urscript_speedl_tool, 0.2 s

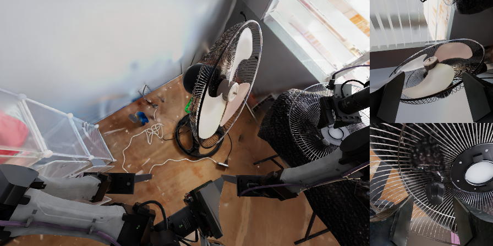R 540 636 166, -4 100 -6, 100 4 2, 59. L 73 484 -40, 87 18 46, -14 98 -12, 87. Camera 726, -1 96 27, 100 2 0

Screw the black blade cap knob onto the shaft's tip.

speedl(in_tool([-0.023, 0.021, 0.010, -0.02, -0.09, -0.06]), a=5) # right
rq_move(86) # right
speedl(in_tool([0.000, 0.000, 0.000, 0.00, 0.00, 0.00]), a=5) # left
rq_move(0) # left
